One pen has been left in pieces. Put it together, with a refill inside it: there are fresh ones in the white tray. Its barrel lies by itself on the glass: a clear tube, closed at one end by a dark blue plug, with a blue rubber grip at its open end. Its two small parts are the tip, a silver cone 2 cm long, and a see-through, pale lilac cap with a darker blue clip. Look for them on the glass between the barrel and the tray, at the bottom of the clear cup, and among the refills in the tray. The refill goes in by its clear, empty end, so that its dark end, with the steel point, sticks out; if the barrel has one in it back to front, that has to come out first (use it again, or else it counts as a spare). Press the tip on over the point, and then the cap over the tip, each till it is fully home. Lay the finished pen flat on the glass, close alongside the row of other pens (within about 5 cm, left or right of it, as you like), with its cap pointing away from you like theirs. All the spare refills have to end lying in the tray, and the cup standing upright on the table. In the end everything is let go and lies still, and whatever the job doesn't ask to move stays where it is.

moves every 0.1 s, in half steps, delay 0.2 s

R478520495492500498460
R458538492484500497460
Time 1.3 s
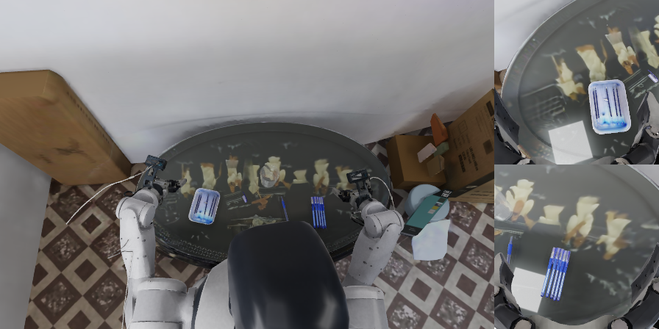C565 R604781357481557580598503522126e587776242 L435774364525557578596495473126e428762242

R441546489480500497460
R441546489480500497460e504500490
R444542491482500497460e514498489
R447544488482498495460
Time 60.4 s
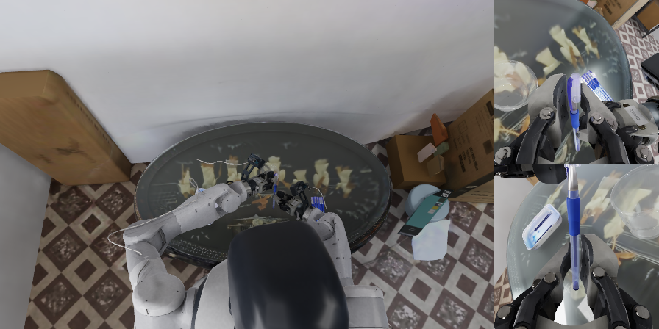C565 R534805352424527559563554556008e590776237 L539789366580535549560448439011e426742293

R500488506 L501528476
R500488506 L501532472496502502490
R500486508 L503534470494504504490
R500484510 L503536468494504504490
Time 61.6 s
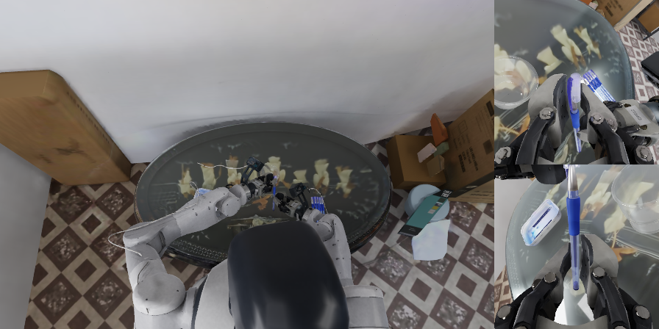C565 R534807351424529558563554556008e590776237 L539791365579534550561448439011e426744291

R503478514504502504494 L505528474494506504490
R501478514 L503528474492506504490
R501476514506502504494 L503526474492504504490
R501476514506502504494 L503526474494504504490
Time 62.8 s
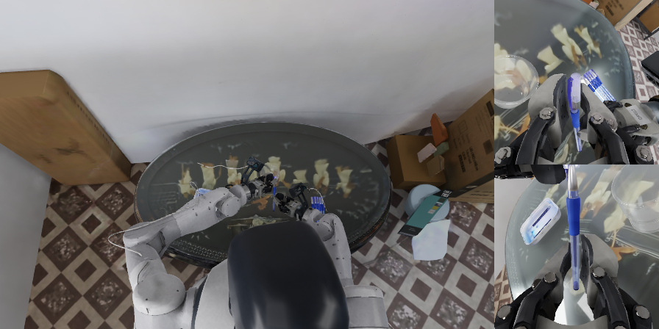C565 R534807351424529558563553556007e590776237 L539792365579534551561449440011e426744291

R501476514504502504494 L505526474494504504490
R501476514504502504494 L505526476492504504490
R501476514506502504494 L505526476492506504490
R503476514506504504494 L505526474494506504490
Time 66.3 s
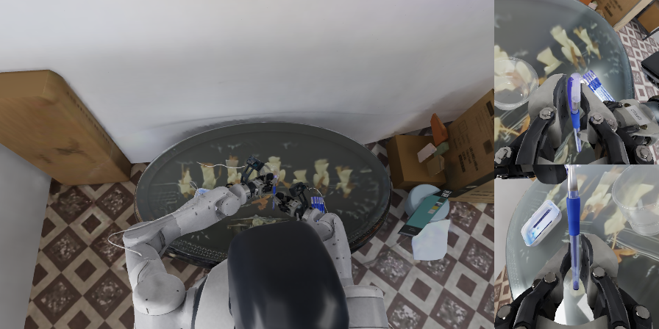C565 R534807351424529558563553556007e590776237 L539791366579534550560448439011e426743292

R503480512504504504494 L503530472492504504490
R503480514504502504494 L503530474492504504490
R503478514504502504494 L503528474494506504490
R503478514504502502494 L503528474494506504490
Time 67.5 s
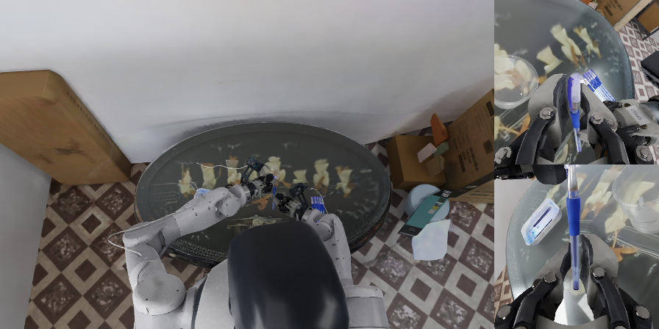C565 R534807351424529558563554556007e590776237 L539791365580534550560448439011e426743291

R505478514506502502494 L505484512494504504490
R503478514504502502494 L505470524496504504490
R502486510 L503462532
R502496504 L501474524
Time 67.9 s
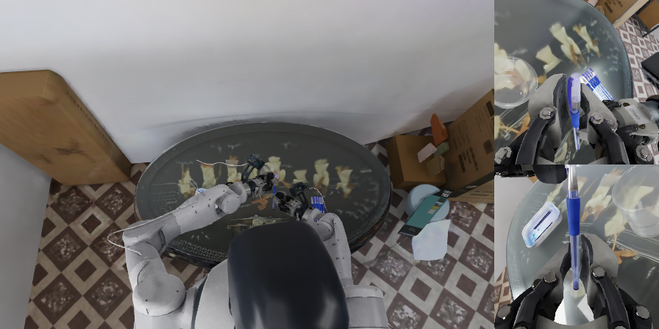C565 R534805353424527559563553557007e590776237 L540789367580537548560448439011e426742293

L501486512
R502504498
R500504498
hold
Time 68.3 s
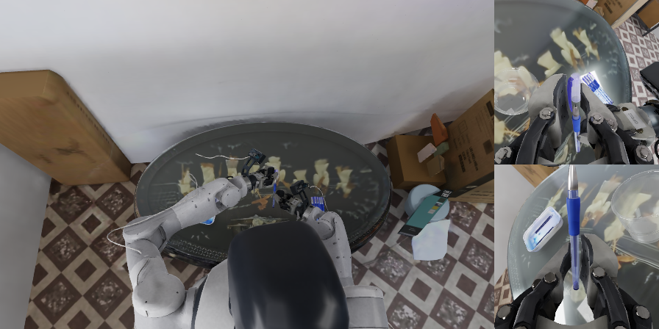C565 R534804353424526560563553557007e590776238 L540786369580537547560448439011e427740295

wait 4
L498500500
L498502498
L498506494
L498512490
L497518486
L497522484
L497522482
L497520484
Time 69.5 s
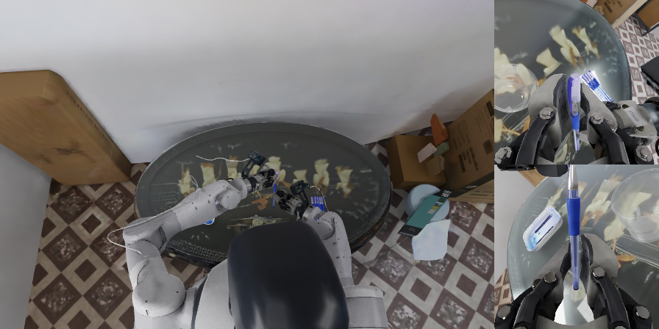C565 R534804353424526560563553557007e590776238 L540788367580537548560448439011e426741294

L497524480
R502496502 L497526478
R502494504 L499524480
R502492506 L499526478
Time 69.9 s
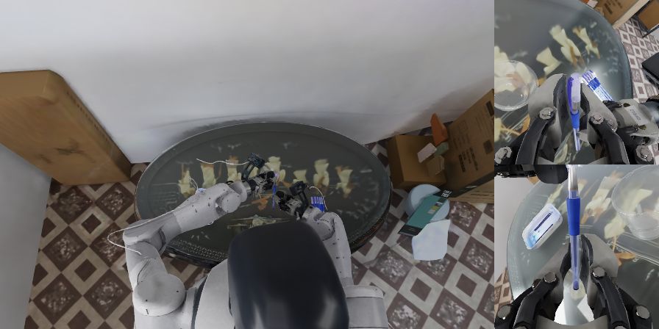C565 R534805352424527559563553556007e590776238 L539789367580536549560448439011e426742293

R502492506 L499530476
R502490506 L499532472494502502490
R502488508 L499534470494504502490
R502486508 L501536470494504504490
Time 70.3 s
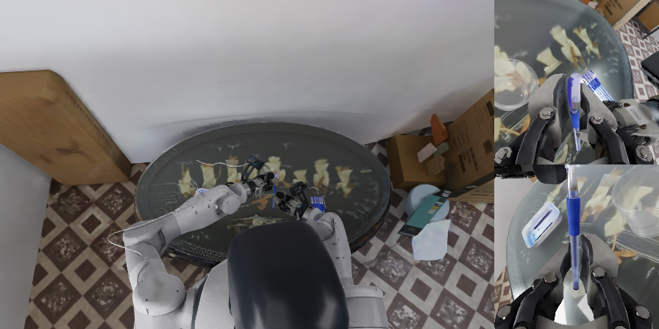C565 R534806352424528558563553556007e590776237 L539790366580535550560448439011e426743292

R502486510504502504494 L501534470494504504490
R502484510504502504494 L501532472494504504490
R503482512504504504494 L501530474494504504490
R503480514504504502494 L501528474494504504490
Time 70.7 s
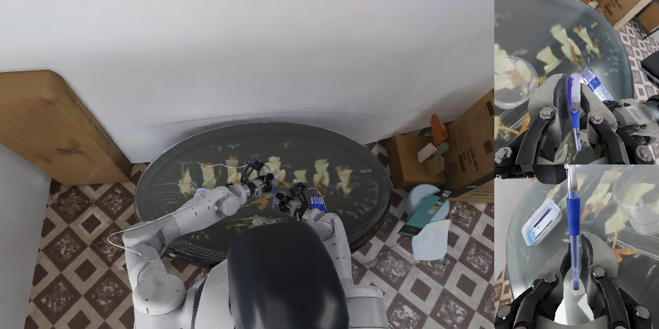C565 R534807351424529558563554556007e590776237 L539791365580535550560448440011e426743292

R503480514504504502494 L501528474496504504490
R503480512504502504494 L503528474496504504490
R503480512504502504494 L503528474494504504490
R503480512506502504494 L501528474494504504490
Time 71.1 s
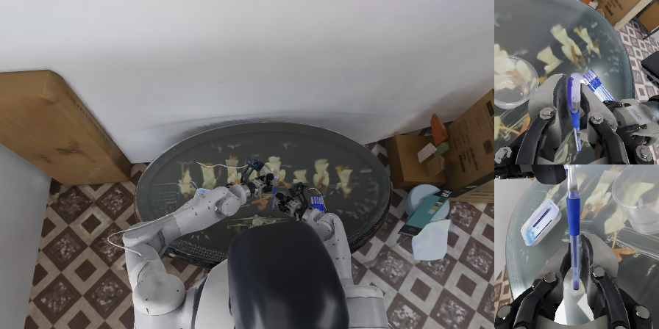C565 R534807351424529558563553556007e590776237 L539791365579534550561449439011e426743292

R503480512506502504494 L501528474494504504490
R503480514504504504494 L503528474494504502490
R503480514504504504494 L501528476494504502490
R503480512504502504494 L501528474494506504490
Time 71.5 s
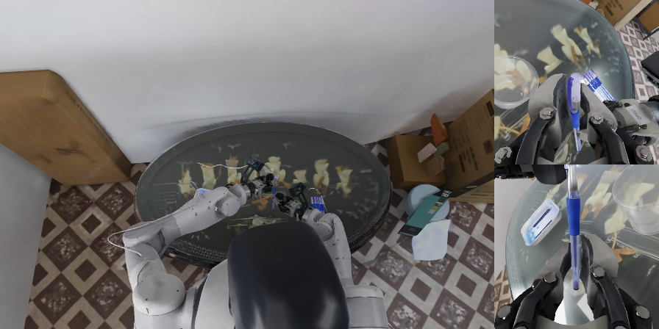C565 R534807351424529558563553556007e590776237 L539791365579534550561449439011e426743291

R503480512504502504494 L503528474494504504490
R503480514504502504494 L503526476494504504490
R503478514504502504494 L502508492494504504490
R503478514504504504494 L502488508494504504490
R505480512504504502494 L503478518496504502490
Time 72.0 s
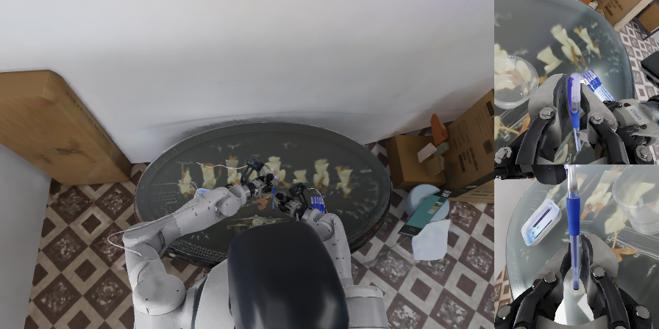C565 R534807351424529558563554556007e590776237 L539791365579535550561448440011e426743292

R502486508 L501474522
R500494504 L497484514
L498492506
hold
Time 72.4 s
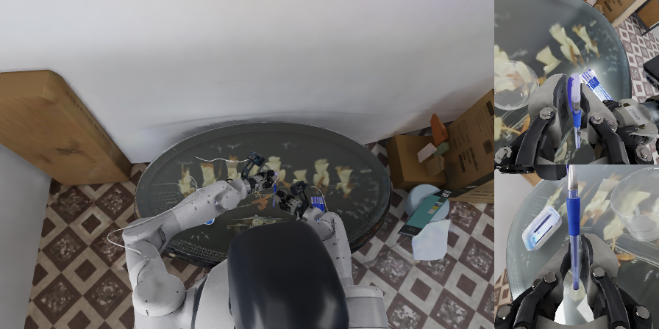C565 R535804353425527560563553556007e590776237 L539787368580537547560448440011e426741294

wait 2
L500504496
L500508494
L500510492
L500510490
L500510490
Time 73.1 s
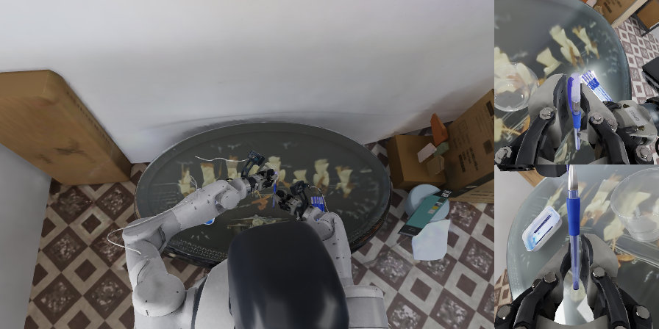C565 R534804353425527560563553556007e590776237 L539788368580537547560447440011e426741294

L500510492
L500512492
L500512490
L500510492
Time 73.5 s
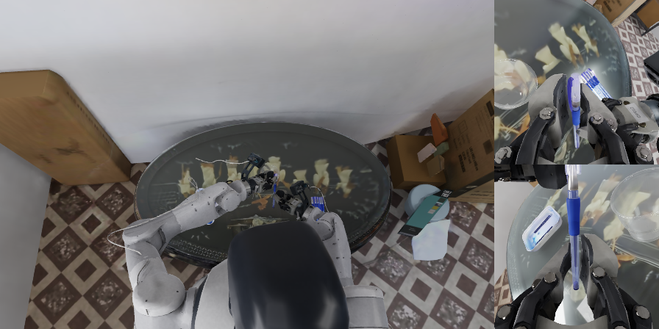C565 R534804353425527560563553556007e590776237 L539789366580537547560447440011e426742293

L500510490
L500510490
L502510490
L502508494
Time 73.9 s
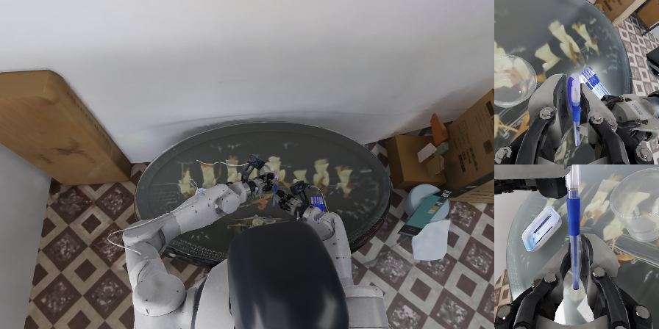C565 R535804353425527560564553556007e590776237 L539791365580537547560447440011e426743293

L500506494
L502504494
L502504494
L502504494
L502504494
L502504494
L500500500
L500500500
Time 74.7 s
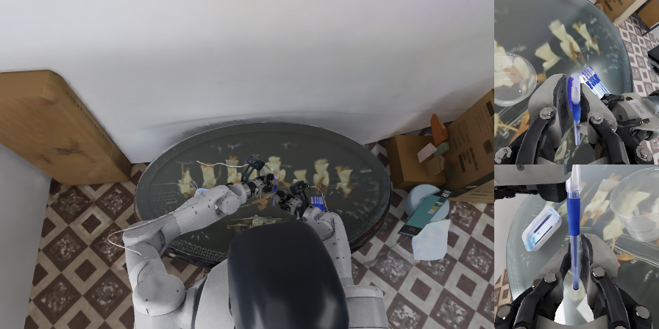C565 R535804353425527560564553556007e590776237 L539791365580537548560448440011e426743292

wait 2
L500502498
L502506494
L502508492
L502512490
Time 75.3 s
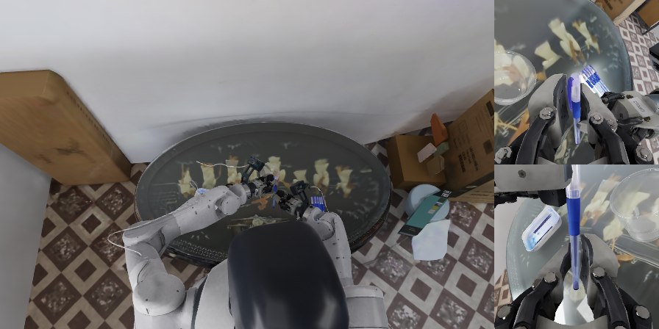C565 R535804353425527560564553556007e590776237 L539792364580537548560448440011e426743292

L501514486
L503518484
L503516484
R500496502 L503514486
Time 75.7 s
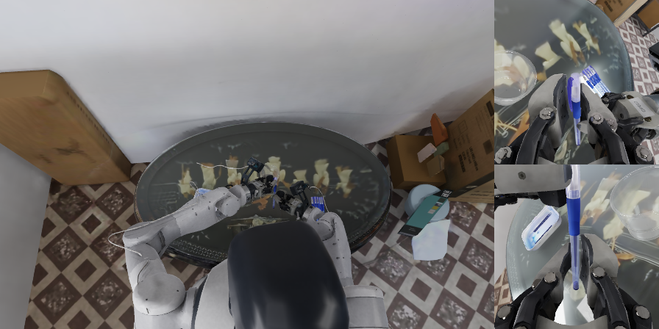C565 R534805353425527560564553556007e590776237 L539793364580536549560448440011e426743291

R500494504 L503512486
R500494504 L503512488
R500494504 L503512488
R502492504 L503510488
R502492504 L503510488
R500492504 L503510488
R500492504 L503510488
R502492504 L504504494498502502520
R502492504 L504496500498502502520
R502494504 L483486489498502500516
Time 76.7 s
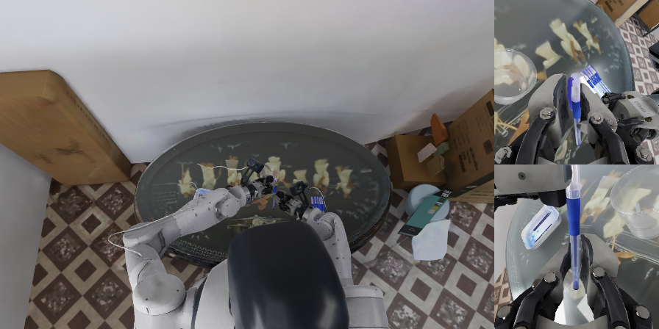C565 R534805352425527560564553556007e590776237 L539794363580536548560448440014e425743291

L459472484
R524514497490502490494 L437470475
R544526490477504481494 L432466467
R563530487471508473494 L434466467
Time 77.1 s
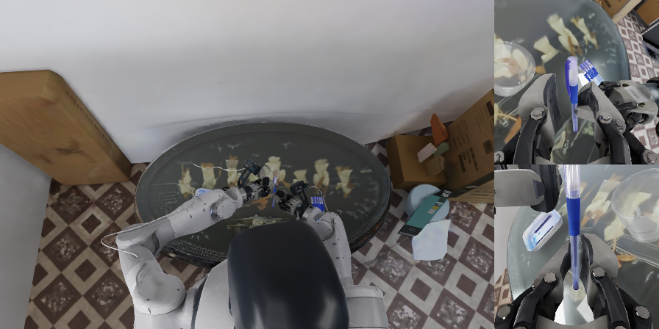C565 R535804353425528559564553556007e590776237 L534791359580537547560447439030e420741289

R571534485469510469494 L438470469
R579538482466512468494 L449474474e454482460
R583540482464514464494 L457478480e464486466
R583540484464516462494 L478486491
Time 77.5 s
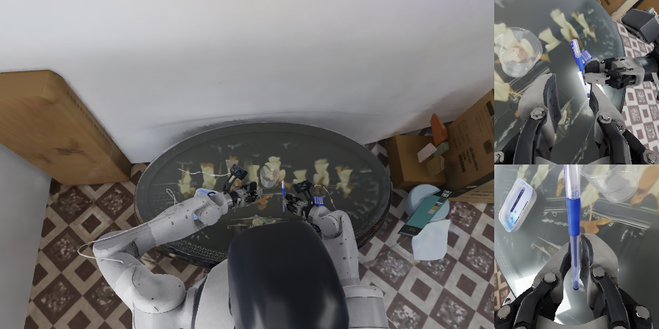C565 R547812349436555554577551540007e595774238 L521785352580537547560447440030e408736282

R581540484466516462494 L490494502
R577546482466516462494 L498494504
R575550484468516461494 L498496504
R563556485470516463494 L498496506
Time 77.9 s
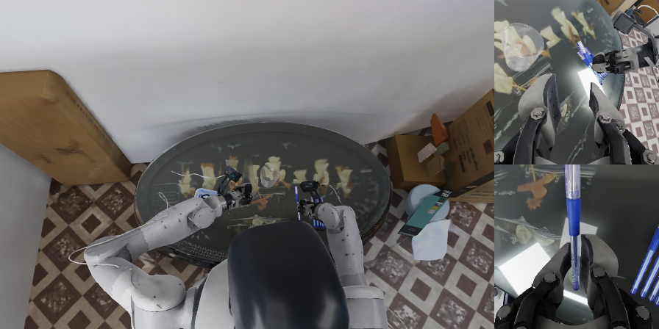C565 R564822345461583541592534518007e599773242 L518783350580537547560447439030e404734279

R553560488472516463494 L496498506
R534558490477514469494e510490548 L496498506
R516554495481512475494e504492548 L498498506
R514544497489506482494 L498498506
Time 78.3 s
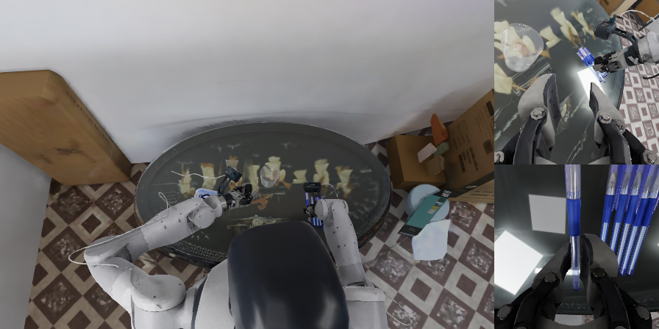C565 R576834342489596525599511501007e600772250 L518783350580537547560447439030e404734279

R504534498496504494494 L496498506
R504524498 L496496504
R504518498e512494507 L498496504
R506510500e514494507 L498498506
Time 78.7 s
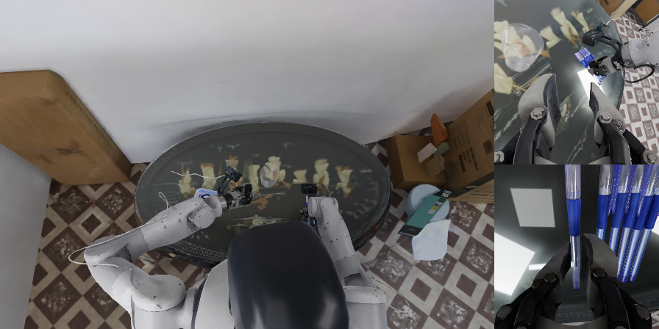C565 R578842342499598519600501497007e600772255 L518783350580537547560447439030e404734279

R510504498 L496498506
R508502498 L498498506
R508502498 L498498506
R508502498 L498498506
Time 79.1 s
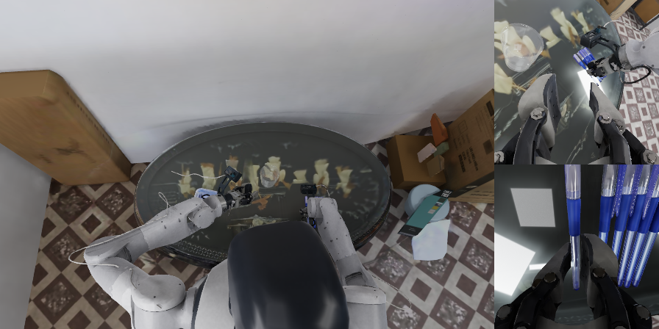C565 R577844342499598519600501497007e601771256 L518783350580537547560447439030e404734278

R506502498 L498496506
R506502498 L498496504
R506502500 L498498504
R506502500 L498498504
R504502498 L498498504
R504500500 L498498504
R504500500 L498498504
R504500500
R504500500
R504500500
R504500500
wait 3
R502502500500500500514
R500502500500500500509
R500500500500500500505
hold
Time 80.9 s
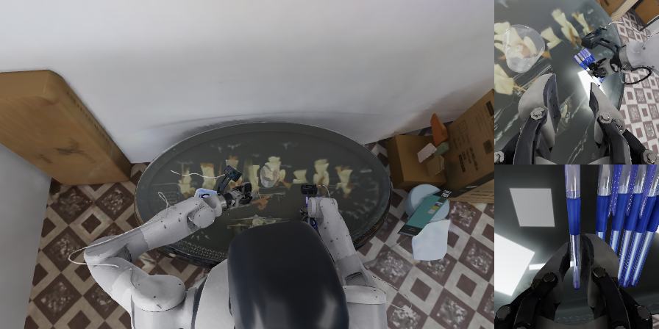C565 R578844342500598519600501496013e601771256 L517783350580537547560447440030e404734279

hold
hold
R500484500
R500470500
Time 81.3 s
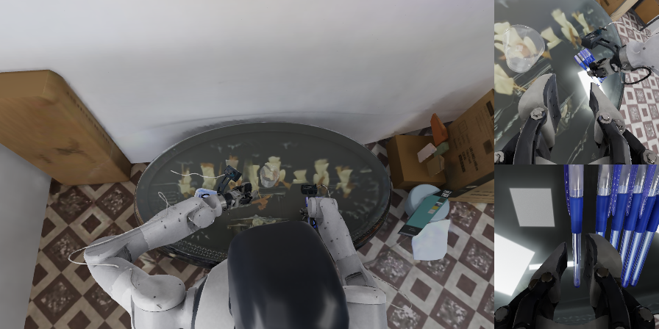C565 R578844342500598519600501496016e601771256 L517783350580537547560447440030e404734279

R498448502
R498432502
R498428506e541476516
R500434506e549472522
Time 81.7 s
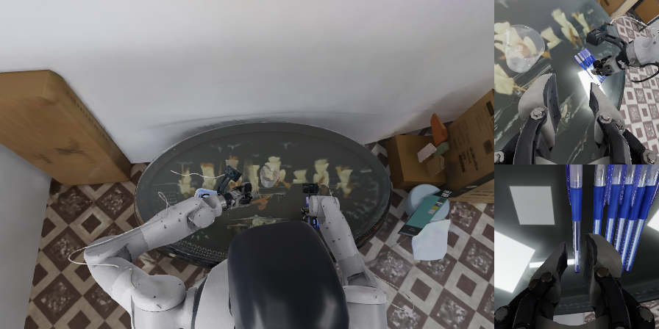C565 R578837341500598518600501496016e604770256 L517783350580537547560447440030e404734279

R500462504
R496488502
R496502498
hold
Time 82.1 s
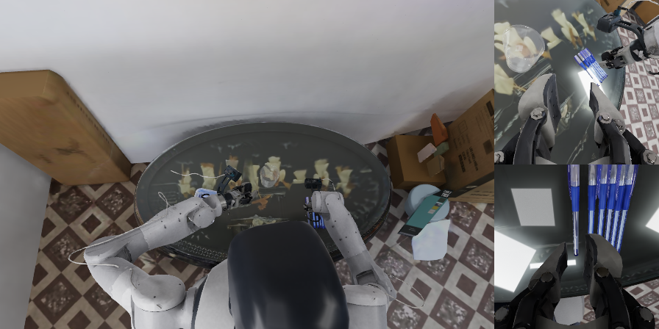C565 R579826342500598519600501496016e610766258 L517783350580537547560447440030e404734279

hold
hold
hold
hold
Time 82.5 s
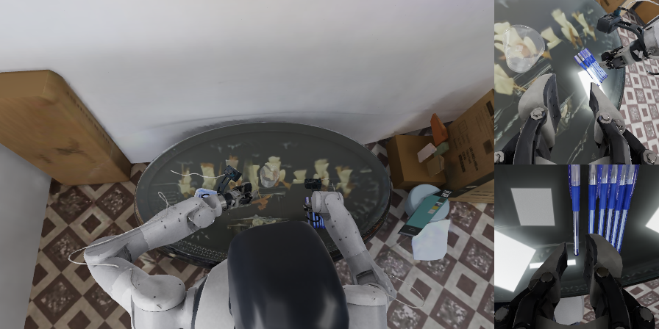C565 R578826342500598519600501496016e610766258 L517783350580537547560447440030e404734279

hold
hold
hold
hold
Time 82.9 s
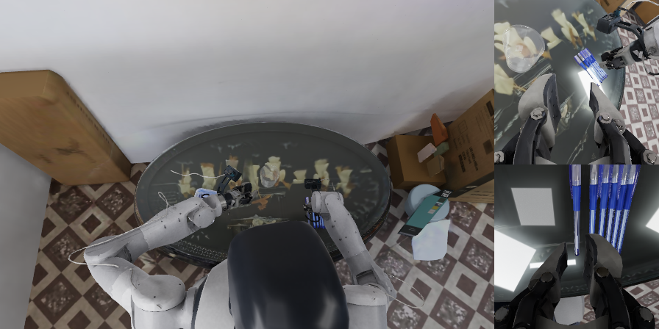C565 R578826342500598519600501496016e610766258 L517783350580537547560447440030e404734279

hold
hold
hold
hold
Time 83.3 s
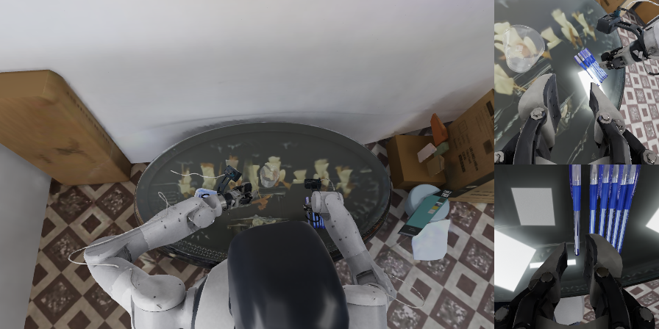C565 R578826342500598519600501496016e610766258 L517783350580537547560447440030e404734279

done
